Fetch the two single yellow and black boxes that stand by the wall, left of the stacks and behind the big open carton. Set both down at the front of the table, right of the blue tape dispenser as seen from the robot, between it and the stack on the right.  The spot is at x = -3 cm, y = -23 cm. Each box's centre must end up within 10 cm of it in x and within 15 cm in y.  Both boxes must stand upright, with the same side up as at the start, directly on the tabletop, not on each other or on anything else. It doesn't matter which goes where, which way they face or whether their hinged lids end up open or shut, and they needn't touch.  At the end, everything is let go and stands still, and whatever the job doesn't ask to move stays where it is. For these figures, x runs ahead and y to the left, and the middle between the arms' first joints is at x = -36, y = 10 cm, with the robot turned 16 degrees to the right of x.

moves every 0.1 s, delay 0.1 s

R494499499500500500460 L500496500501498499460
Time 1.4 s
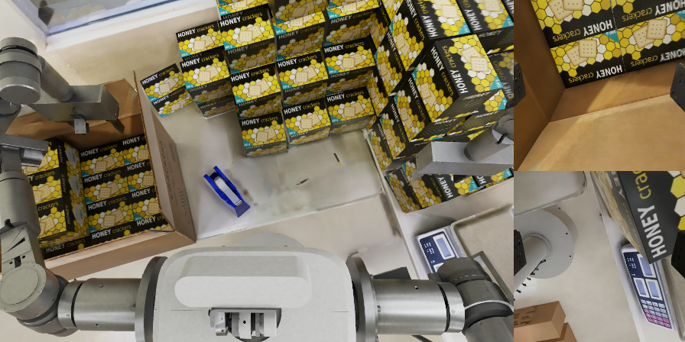C573 R603717309500600499600500494094e665613270 L389708344499600497400499501094e337677322

R489497500501500500460 L500492500501497497460
R487497499501500500465 L500491501502497496471
R487497500501500500482 L501491501502496496487
R488497500501499500493 L501491500502496496495e501504500
R488497500 L500491500502497496500e502505500
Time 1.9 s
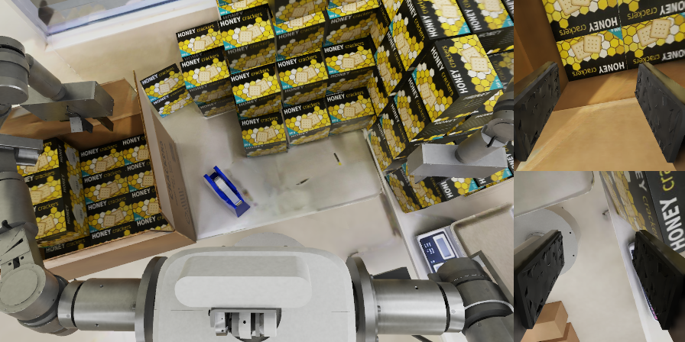C573 R598717308500600500600500493043e661610273 L389703344504600501400504495047e335675321

R491498501e490490502 L500494500501498497500
R491497501e489489502 L500494501501497497500
R488495501 L500491501502497497500
R487494500 L500490501502497496500
R488495500 L500490501502496496500
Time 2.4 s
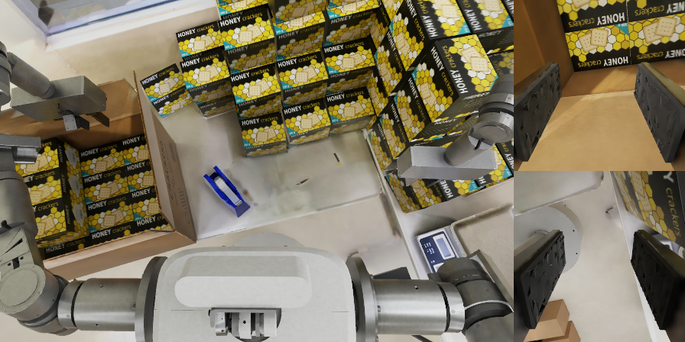C573 R591716306500600499600500494041e655606276 L389699344509599504401509490046e335675320

R488495501 L500490501502496496500e501502500
R489495501 L500492502502497496500e503504501
R489494501 L501492502502496496500
R488493501e486489501 L501490502502496496500
R487492501e486488500 L500490502502496496500
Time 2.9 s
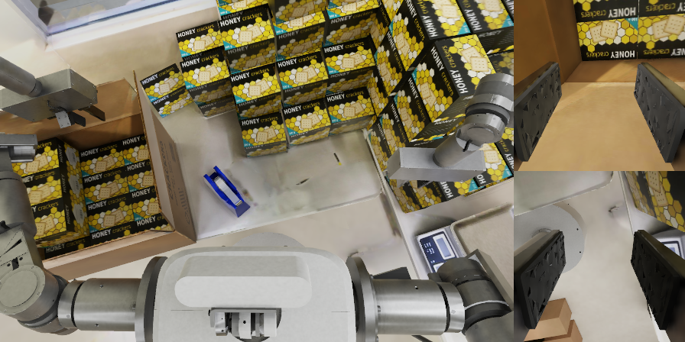C573 R585714305500600499600500494041e650603278 L389693345515598510403517483046e334674319

R487492501 L499489503502496496500
R488492501 L499489503502496496500
R492494502 L500493502502497497500e502503501
R484487502 L499485505504494494500e501502500
R475479501 L499474508505490490500
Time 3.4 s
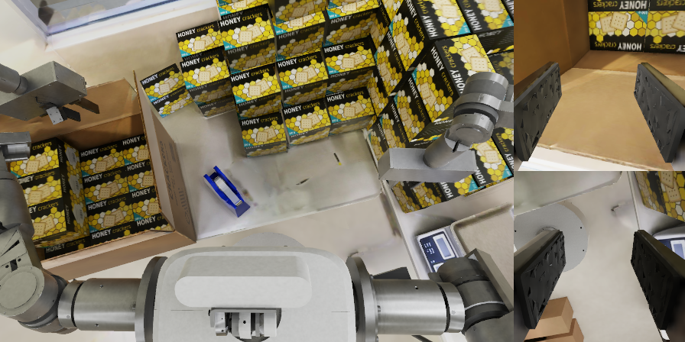C573 R580711304500600499600499494041e645599279 L389688346520597515405523477046e332672318

R474474501 L498471511506489490500
R476471502 L498471512507489490500
R478468504 L497472513507489489500
R480466506e482486491 L496472515507489489500e502500501
R483462507e484487490 L496472517507489490500e524509518
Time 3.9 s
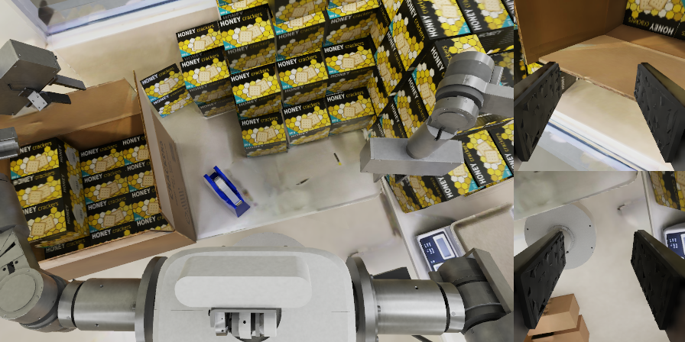C573 R566696304500600499600500494041e634592279 L388671353534588534420545462046e330669316

R485459507 L497472517507489490500
R491476505 L500485510503494494500
R498493503 L499497502
R501498502
R500498502
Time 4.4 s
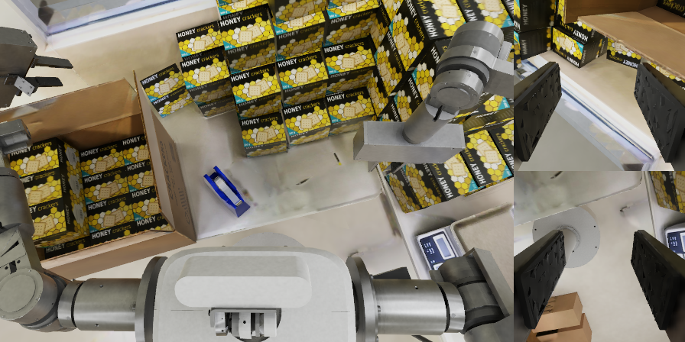C573 R560684306500600500600500494041e629588276 L387662359539580545431558457046e335671320

R500498502
R500498502
R500498501
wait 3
L500501502498498499500e500500500
L500502509494493495500e500499500
L499504518489486491500e500499500
L497508525484479488500e500498501
L494512530481474487500e500498501
L491516534480471487500e500497501
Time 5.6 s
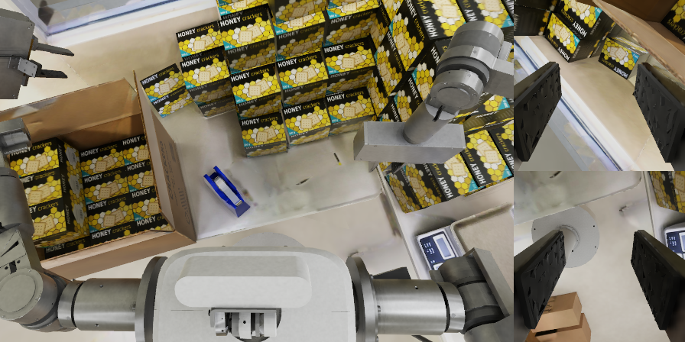C573 R561684306500600500600500494041e629588276 L386664367540583539454555430046e335670320

L488520536479469488500e500497501
L486524535480468489500e501497501
L484525531482470491500e498497499
L484524526484474493500e500497500
L486519519488480495500e501499501
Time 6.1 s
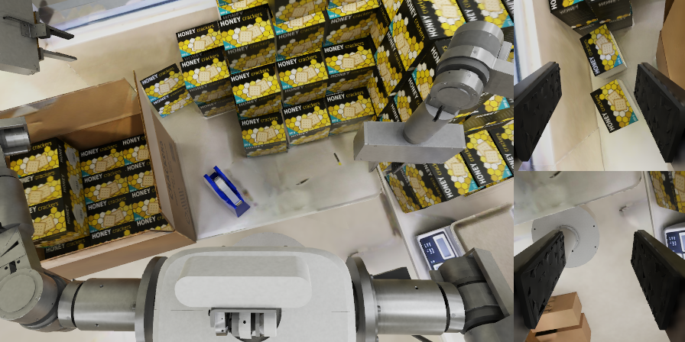C573 R561684306500600500600500494041e629588276 L380676385538587530514527405046e335669320

L491512511494488498500e500500500
L497504503498496500500e500500500
hold
hold
hold
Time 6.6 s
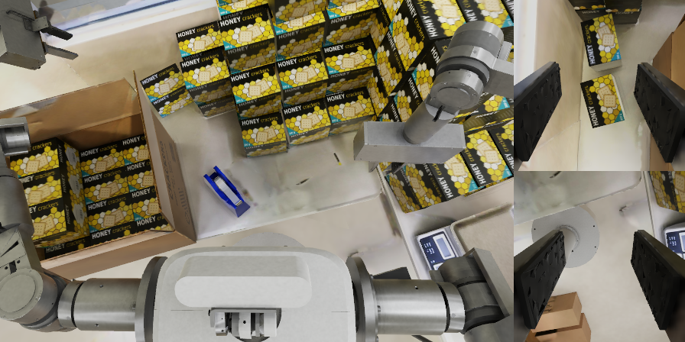C573 R561684306500600500600500494041e629588276 L376680389536589528529518406046e335669320

hold
L505505502499500499500e502501501
L517519506494501499500e507501505
L531536509489501499500e514500510
L543551510485501499500e519501514
L548564509482500499500e525501517
L547573507481497501500e528502518
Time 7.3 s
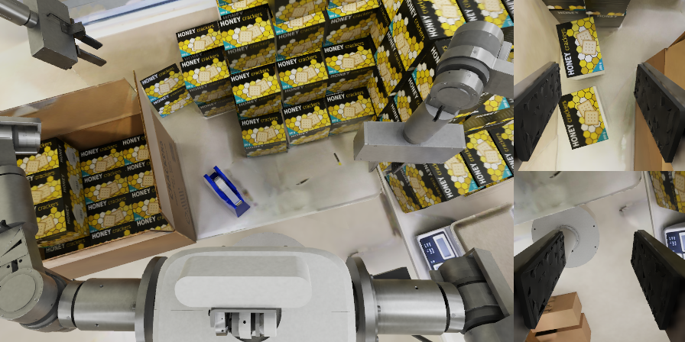C573 R561684306500600500600500494041e629588276 L391698393537592512529500404046e341669325

L542576504482495503500e530503517
L534575502484493504500e531503516
L524569500486492505500e530503514
L516558500490492506500e526503511
L509543500493494505500e520503508
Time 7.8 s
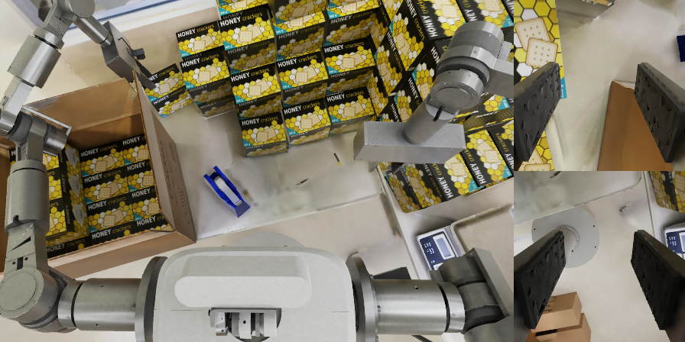C573 R561684306500600500600500494041e629588276 L409736395532594488541475412046e356670333

L504524500496497503500e512502505
L501509500e503501501
hold
hold
hold
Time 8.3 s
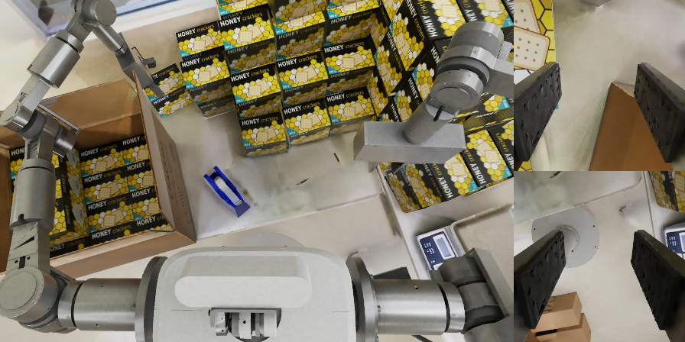C573 R561684306500600500600500494041e629588276 L410746395528595484547472416046e362671335

hold
L501501500e498501499
L501504500499499498500e502501500
L502508500497499495500e507502502
L503511500496499494500e513502504
L504513500495498493500e517502505
L505514500495498491500e521503506
L505515499495497490500e522503505
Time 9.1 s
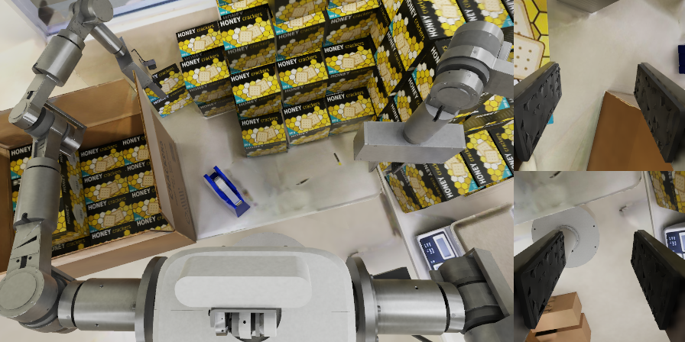C573 R561684306500600500600500494041e629588276 L411751395538590479545462419046e368672336

L506515498496496490500e522503505
L506515497497496490500e520502504
L506513498499496490500e521503504
L506512499500495491500e520504503
L503511497500495492500e519503502
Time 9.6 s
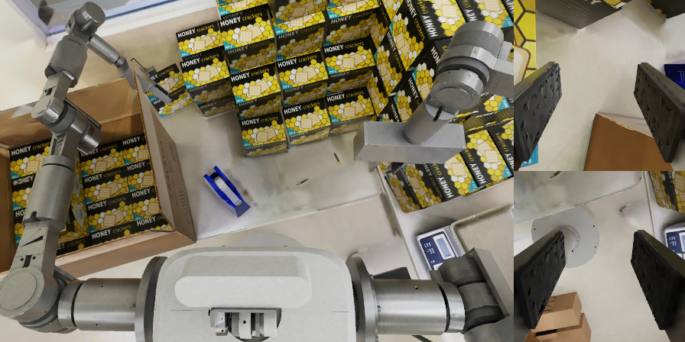C573 R561684306500600500600500494041e629588276 L414759395556580478542450424046e379673339

L503509496500496494500e514502502
L503506499501497496500e512501501
L501504499e507500501
Le502500500
hold
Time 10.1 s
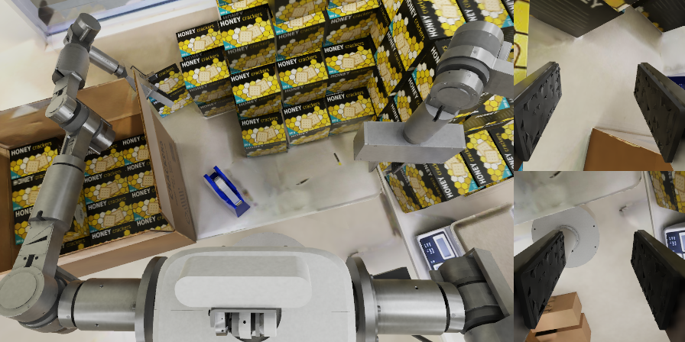C573 R561684306500600500600500494041e629588276 L415762393563575482541447426046e385674339

hold
hold
hold
L495501505505501499500e495499499
L486503517515506497500e487498498
L481504523521509497500e482500497
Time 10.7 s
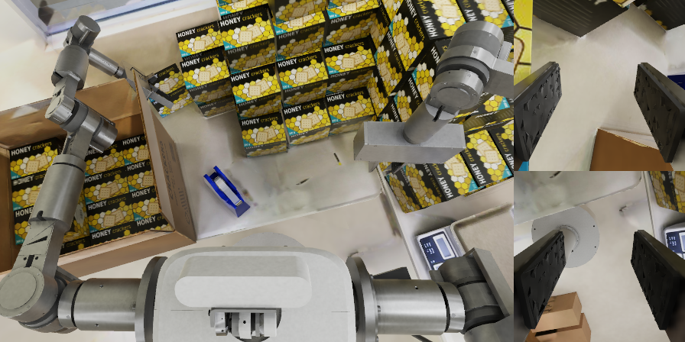C573 R561684306500600500600500494041e629588276 L414764395564575485538452421046e385674339

L482504519517507499500e487498498
L492501508507503500500e495498499
hold
hold
hold
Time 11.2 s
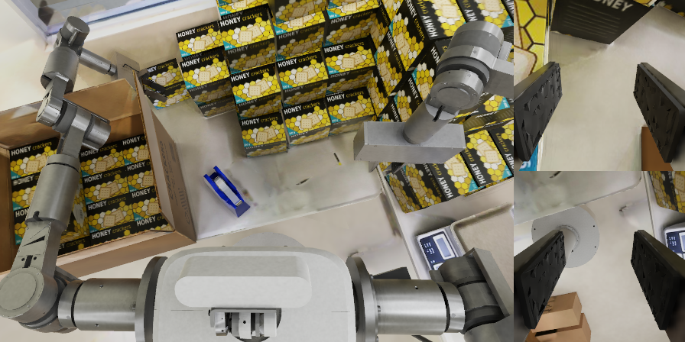C573 R561684306500600500600500494041e629588276 L409764401565576494530467410046e380673339

hold
L499501501501500501500e502499500
L497503503502502503500e505499501
L495504505503504506500e507502502
L492508505503504508500e510500502
L495507505503504507500e510501502
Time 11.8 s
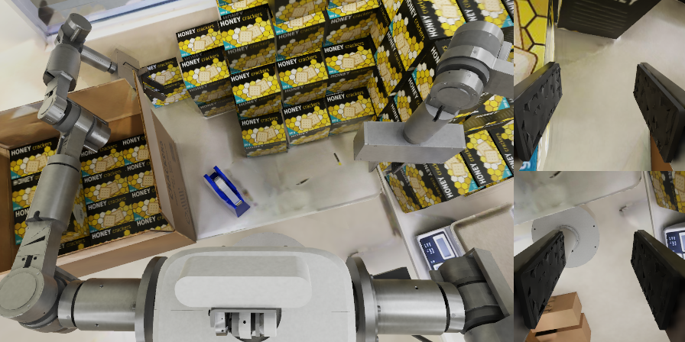C573 R561684306500600500600500494041e629588276 L407765403560580495528472408046e381673339

L496506505503504506500e509501501
L497504504502503504500e506500501
L499503503e504499500
L498501503e506498501
L498501503e506498501
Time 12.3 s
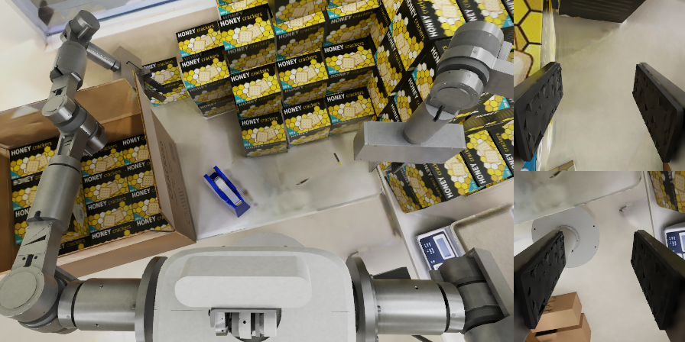C573 R561684306500600500600500494041e629588276 L406767403554584493525476406045e383674339

L498501503e508498501
L498501503e508498501
L498501502e508498501
L499501502e509497501
L499501503e507498501
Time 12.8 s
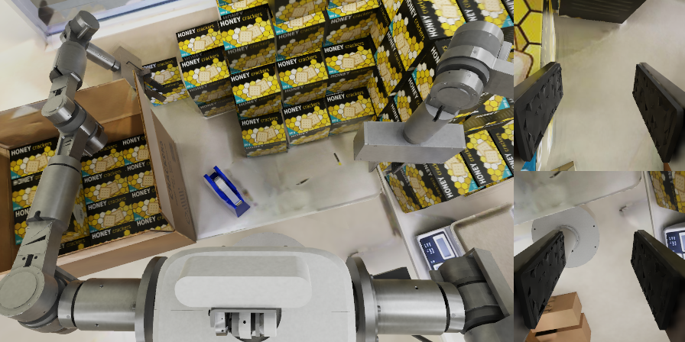C573 R561684306500600500600500494041e629588276 L406767403554584493524476406045e383674339

L498500503e506498501
L498500503e507498501
L499501503e507498501
L499501503e507498501
L498501502e508498501
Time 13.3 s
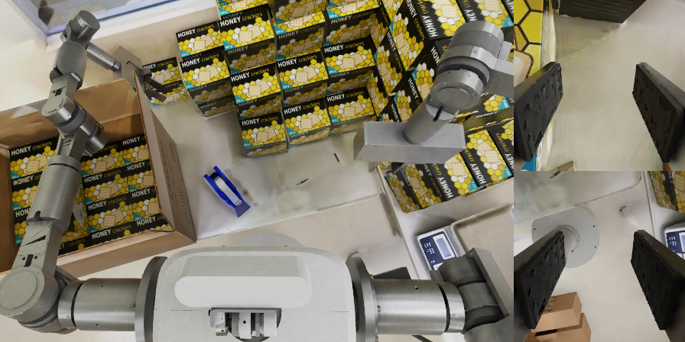C573 R561684306500600500600500494041e629588276 L406767403554584493525476406045e383674339

L498501502e508498501
L499501503e506498501
L498501503e506498501
L498500503e507498501
L499500503e508497501
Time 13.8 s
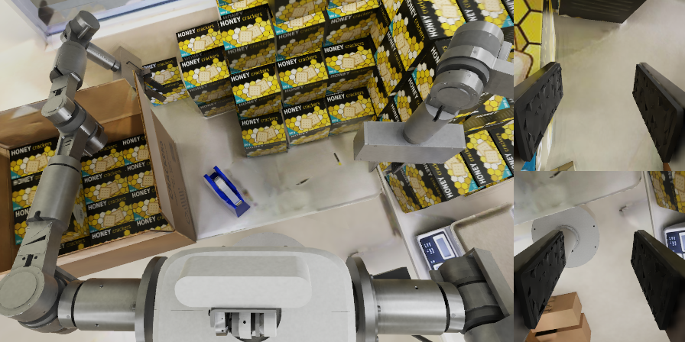C573 R561684306500600500600500494041e629588276 L406767403554584493525476406045e383674339

L499501502e508498501
L498500502501500502500e506498501
L499498503500501503500e498497500
L499495503499502505500e486498498
L497492503499503507500e481497498
